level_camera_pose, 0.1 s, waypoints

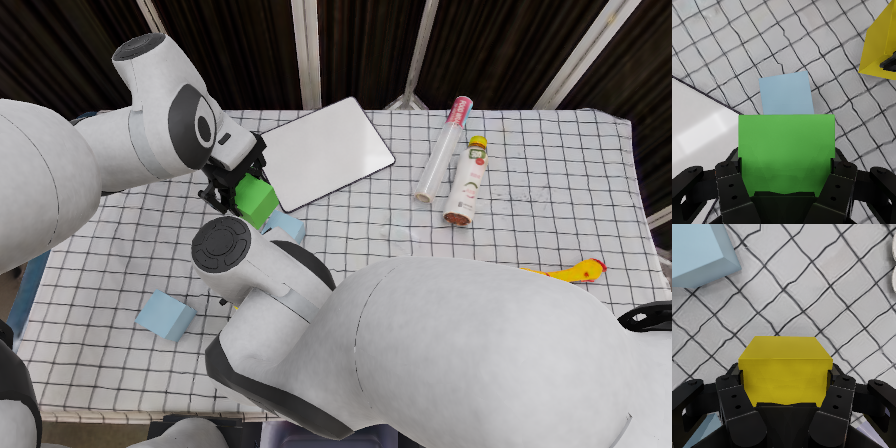R -121 739 144, 0 100 0, 70 0 -72, 60. L -160 682 331, 23 96 -15, -55 0 -83, 61. Camera 839, 1 93 37, 100 -1 0
R470685286500600500570500428060 L460670333523596485445500417061

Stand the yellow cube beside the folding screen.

R468693283500600500571500430020 L460670333523596484444500417021
